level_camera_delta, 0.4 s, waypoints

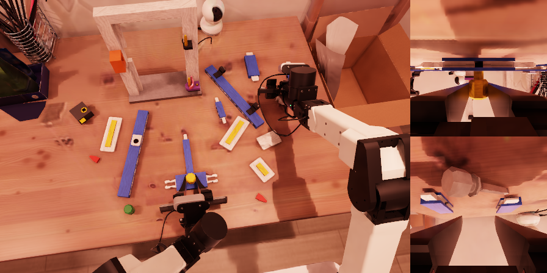R 238 704 498, -9 61 79, -100 -6 -6, 43. L -36 711 183, -13 33 93, -99 0 -14, 26. Camera 752, 0 91 40, 100 0 0

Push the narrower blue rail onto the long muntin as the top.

R540496508510502496501 L502514496494504502474
